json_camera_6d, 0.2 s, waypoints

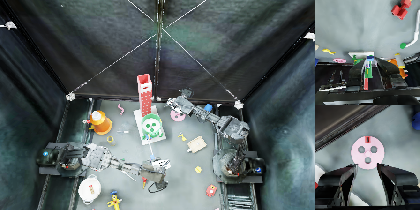R 134 36 1246, 10 24 97, 85 49 -21, 34. L -25 307 1104, -18 -6 98, -95 26 -16, 22. Camera 1226, 4 -44 -90
{"right": {"position": [0.134, 0.036, 1.246], "rotation": [0.523, -0.839, 0.152, 0.847, 0.491, -0.206], "gripper": 0.034}, "left": {"position": [-0.025, 0.307, 1.104], "rotation": [0.244, 0.964, 0.107, -0.953, 0.259, -0.157], "gripper": 0.022}}

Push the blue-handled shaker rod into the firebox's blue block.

{"right": {"position": [0.142, 0.026, 1.246], "rotation": [0.544, -0.827, 0.139, 0.832, 0.512, -0.213], "gripper": 0.034}, "left": {"position": [-0.028, 0.301, 1.109], "rotation": [0.234, 0.966, 0.109, -0.955, 0.249, -0.161], "gripper": 0.000}}
